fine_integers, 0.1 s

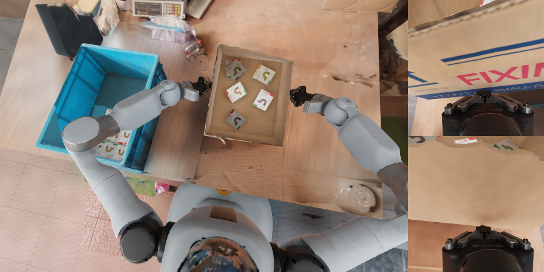R 671 -223 140, 56 52 -65, 73 5 68, 0. L 670 111 133, 55 -55 -63, -73 5 -68, 0. Camera 149 17 1059, 26 11 -96, 16 -98 -7
67095,-22284,13954,16471,21689,12433,0,66961,11057,13299,-16356,21818,-12967,0

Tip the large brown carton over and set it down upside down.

72136,-19092,17253,15431,21572,13084,0,71718,9383,16920,-15549,21531,-13739,15
